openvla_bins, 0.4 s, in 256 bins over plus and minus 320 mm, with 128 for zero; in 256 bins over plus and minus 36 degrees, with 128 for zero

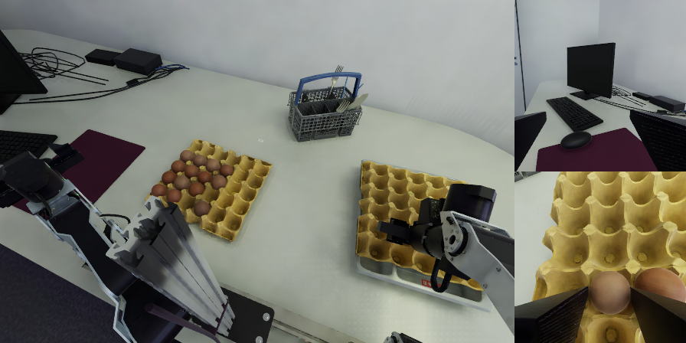R 338 145 548, 15 16 98, 95 25 -19, 43. L -514 -29 534, -76 -50 41, 65 -61 45, 88. Camera 627, 0 -62 -79

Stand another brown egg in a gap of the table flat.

128 123 121 128 128 128 109 128 128 128 128 128 128 255
